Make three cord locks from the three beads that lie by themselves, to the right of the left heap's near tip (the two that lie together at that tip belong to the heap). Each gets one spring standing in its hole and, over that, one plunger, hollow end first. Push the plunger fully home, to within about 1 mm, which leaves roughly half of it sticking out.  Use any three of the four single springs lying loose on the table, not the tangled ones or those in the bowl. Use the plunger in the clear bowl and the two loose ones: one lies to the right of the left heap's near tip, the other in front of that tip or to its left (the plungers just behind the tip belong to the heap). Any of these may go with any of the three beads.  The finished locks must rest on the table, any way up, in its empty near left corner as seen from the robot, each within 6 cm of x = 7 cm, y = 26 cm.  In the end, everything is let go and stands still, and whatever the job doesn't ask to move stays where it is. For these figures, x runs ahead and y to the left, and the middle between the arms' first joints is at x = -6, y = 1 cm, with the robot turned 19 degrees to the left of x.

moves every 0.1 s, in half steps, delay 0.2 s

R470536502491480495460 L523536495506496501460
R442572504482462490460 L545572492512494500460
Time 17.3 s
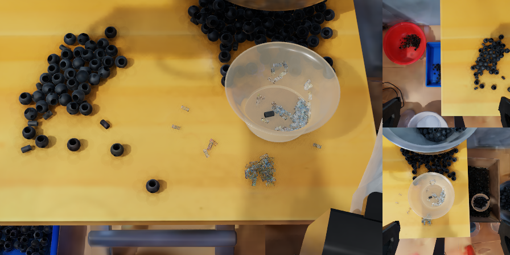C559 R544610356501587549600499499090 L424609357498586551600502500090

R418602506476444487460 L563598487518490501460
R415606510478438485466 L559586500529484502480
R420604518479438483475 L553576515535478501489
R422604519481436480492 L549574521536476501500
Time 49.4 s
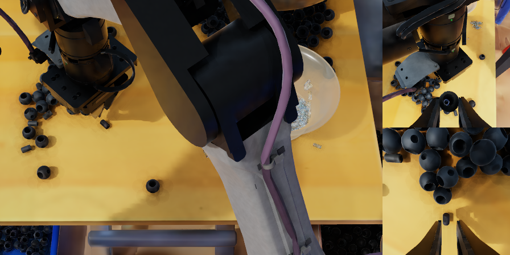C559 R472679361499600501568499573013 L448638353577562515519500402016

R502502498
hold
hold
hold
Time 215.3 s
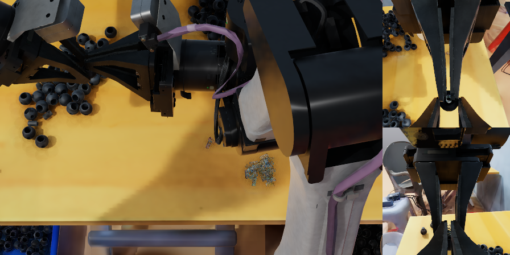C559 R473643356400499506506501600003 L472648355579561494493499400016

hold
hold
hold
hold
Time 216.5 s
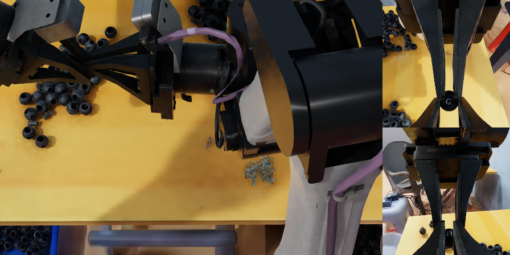C559 R473644356400499507507501600007 L472648355579562494493499400016

hold
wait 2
R506488499
R512478500
R542474496
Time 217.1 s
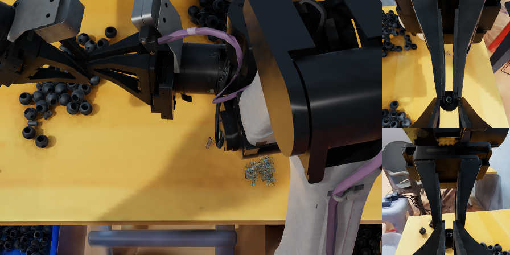C559 R473644356400500507507502600007 L472648355579562494493499400016

R568476492
R580502497501518490507
R576524497501534480507
R568538498503542463505
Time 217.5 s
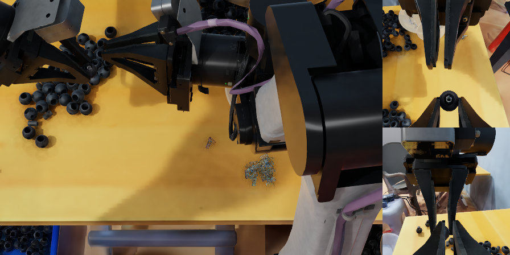C559 R480640358401499513513500599008 L472648355579562494493499400016

R568554508499548454500
R570572512492544441500
R573578514486540431500
R570572512485528423500
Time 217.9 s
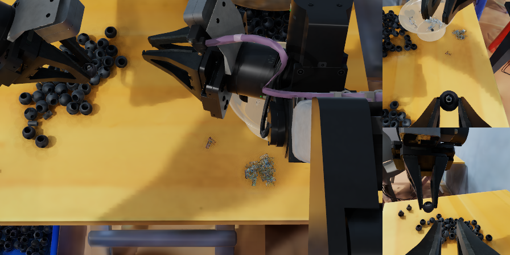C559 R492641358407513535534489594013 L472648355579561494493499400016

R571568504482518420500
R570566498480508416500
R572562492478498414500
R569558490474488417500
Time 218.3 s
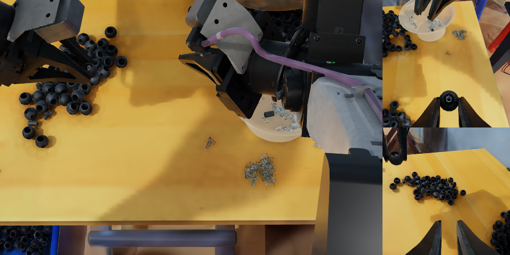C559 R502648362425545548543477587013 L472648355579561494493499400016

R569556488470480417500
R564552485464470420500
R562546481463464424500
R562540481460456429500
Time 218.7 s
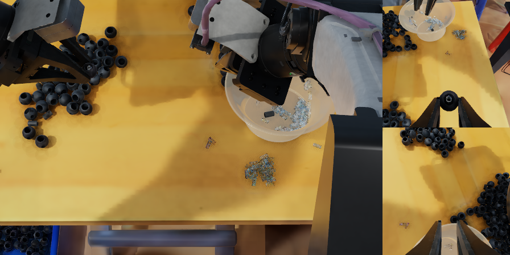C559 R513654364449576541529470591013 L472648355579561494493499400016

R561538477458452431500
R555538476457450441500
R551540475456450448500
R538556472464462463500
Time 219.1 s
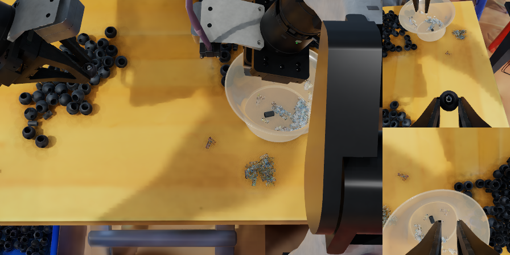C559 R521660366474595519501480598013 L472648355579561494493499400016

R527568474472472476500
R514578474482484488500
R505588479487490496500
R500566486492494499500
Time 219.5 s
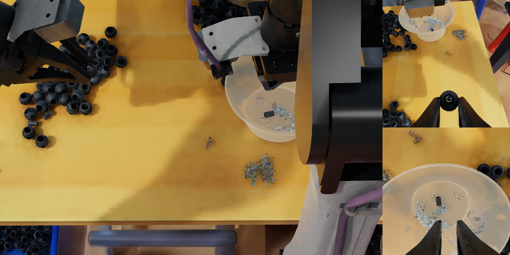C559 R527669365491600502481496598013 L472648355579561494493499400016

R497538496
R494512503
R493506497
R495506491
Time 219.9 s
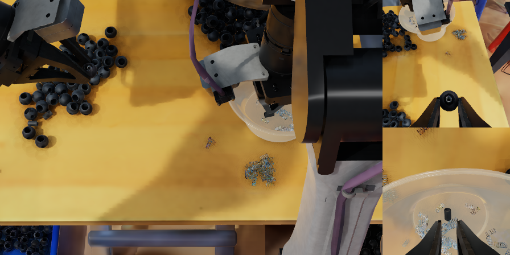C559 R528678364494600498478500598013 L472648355579561494493499400016

R494506489494500503500
R494506489492500503500
R494504489494500503500
R494504489494500503500
R495500491
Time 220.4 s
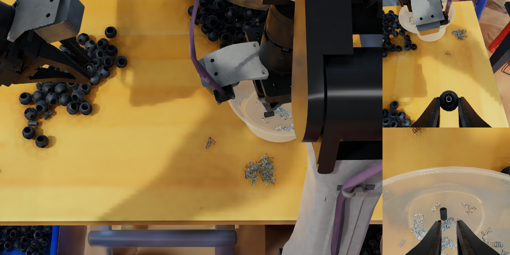C559 R528678365494600500478499598013 L472648355579561494493499400016

R495500493
R497500494
hold
hold
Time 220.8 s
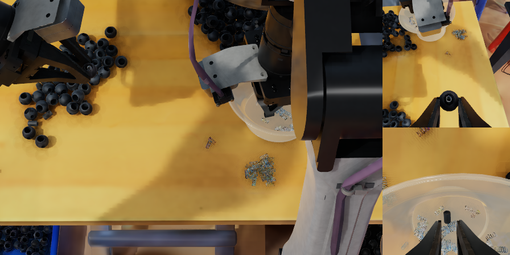C559 R527678364493600498478500598013 L472648355579561494493499400016

hold
hold
hold
hold
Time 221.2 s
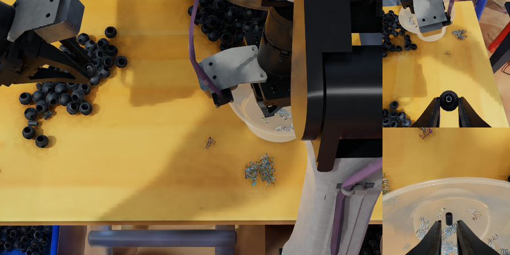C559 R527679363493600497478501598013 L472648355579561494493499400016

R500498502499536496500 L502500500502500498490
R502498502497574494500 L500500500501500494490
R502498502497604492500 L502500500500500488490
R507498503497622492500 L500502500501500482490
R508498503499630490500 L500504498501500478490
R509496507501634490500 L500506498501502476490
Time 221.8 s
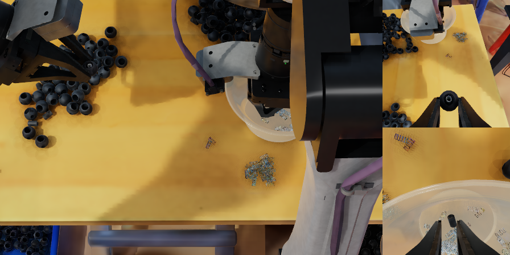C559 R526679362493600497508504600013 L473648355581559494493500400016

R510494511505636489500 L502504498503502479490
R508490515507636489500 L504502497504502483490
R509488519510638488500 L503500493503502490490
R509486521510638488500 L501500496503502493490
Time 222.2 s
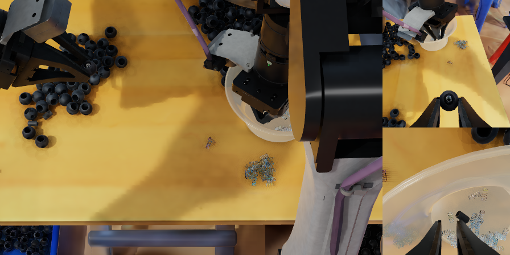C559 R527680360495600495565507576013 L472648355586550495494500400016

R511486521512638488500 L499504496
R511486521515638490500 L499506496
R511486521515638490500 L499506496
R511486523517638490500 L500504498
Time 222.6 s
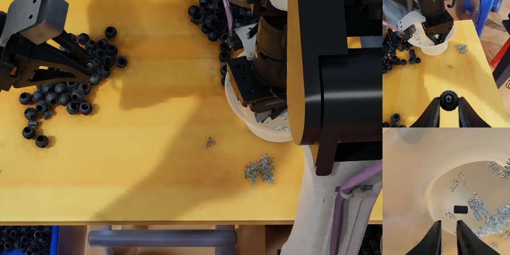C559 R527680360497600496595504530013 L473648355588548495493502400016

R512486525519638489500
R513486522519638489500
R513486522517602492500
R514486524517564492500
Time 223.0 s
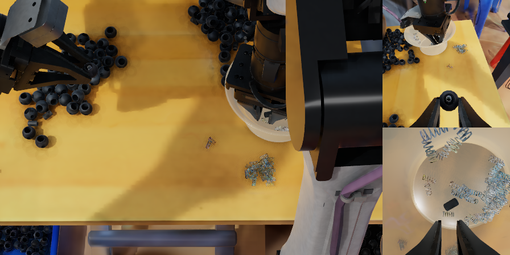C559 R526680359501600498591499459013 L473648355588547495493502400016

R514486524515534492500
R514486524513520492500
R512484525513512492500
R512484525513508492500
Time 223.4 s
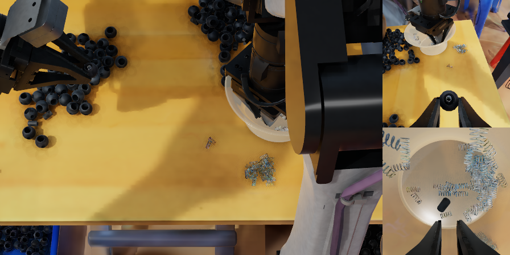C559 R526680358502600498574498432013 L473648355588547495493502400016

R511486523513504492500
R507490517509500495500
R504494512506500497500
R501498506
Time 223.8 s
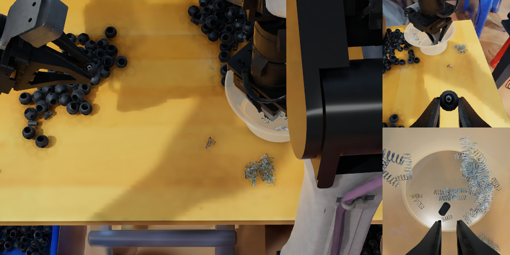C559 R528679360504600502570499429013 L473648355588547495493502400016

hold
L516500500
L530500500
L539500503
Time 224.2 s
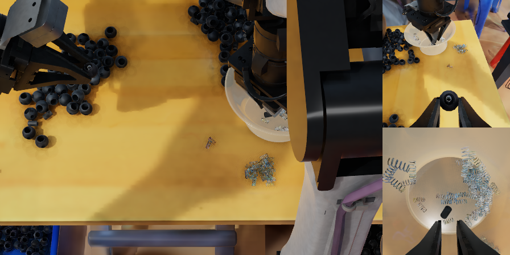C559 R528679361506600504570499429013 L473648355588547495493502400016

L531494506
L509486509506498499490
L493482509508498499490
L487482508508498499490
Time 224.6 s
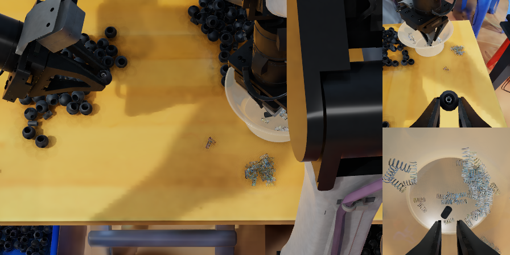C559 R528678361506600504570499429013 L477651354588548492493498400016

L485484506508500499490
L483484507508502499490
L483484507508502499490
L487486506508502499490
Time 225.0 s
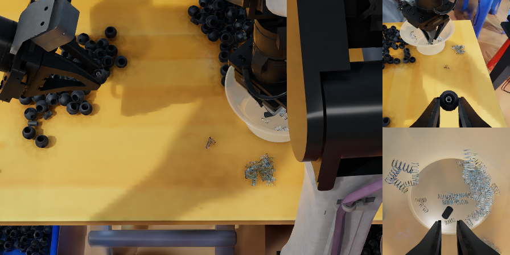C559 R528678362506600504570499429013 L475650354588547493494497400016

L492490503506502499490
L499492504506504499490
L499492506506502499490
L499492508506502499490
